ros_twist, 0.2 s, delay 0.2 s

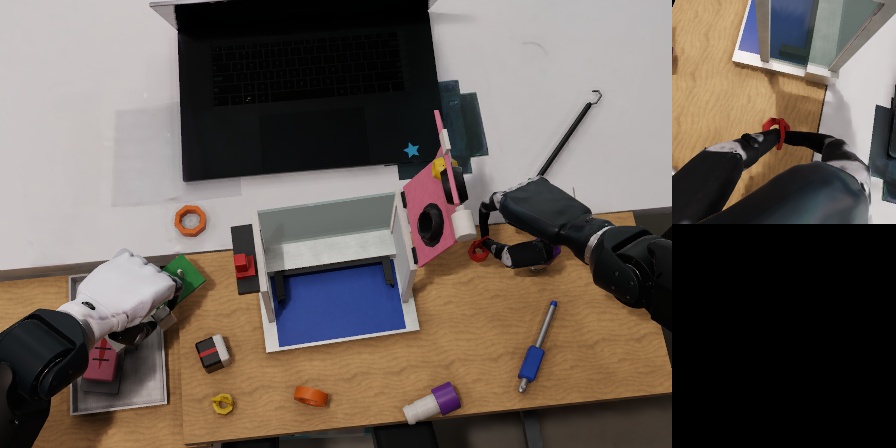R 503 -186 89, -11 58 -81, 95 31 10, 0, tips 10 98 159, 10 127 172, -5 100 117, -19 108 113, -38 117 111. L 418 212 79, -9 -12 -99, 76 -65 1, 22, tips 10 104 158, 11 152 161, 26 112 111, 34 109 111, 57 108 108. Camera 117 6 1117, 37 -1 -93, -3 -100 0

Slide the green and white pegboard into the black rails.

right_twist: {linear: {x: 0.000, y: 0.000, z: 0.000}, angular: {x: 0.00, y: 0.00, z: 0.00}}
right_gripper: {position: 0.000}
right_thumb: {thumb_x: 0.000, thumb_y: 0.000, thumb_z: 0.000}
right_index: {index_x: 0.000, index_y: 0.000, index_z: 0.000}
right_middle: {middle_x: 0.000, middle_y: 0.000, middle_z: 0.000}
right_ring: {ring_x: 0.000, ring_y: 0.000, ring_z: 0.000}
right_little: {little_x: 0.000, little_y: 0.000, little_z: 0.000}
left_twist: {linear: {x: -0.126, y: -0.058, z: 0.014}, angular: {x: 0.05, y: -0.04, z: -0.40}}
left_gripper: {position: 0.000}
left_thumb: {thumb_x: 0.000, thumb_y: 0.000, thumb_z: 0.000}
left_index: {index_x: 0.000, index_y: 0.000, index_z: 0.000}
left_middle: {middle_x: 0.000, middle_y: 0.000, middle_z: 0.000}
left_ring: {ring_x: 0.000, ring_y: 0.000, ring_z: 0.000}
left_little: {little_x: 0.000, little_y: 0.000, little_z: 0.000}
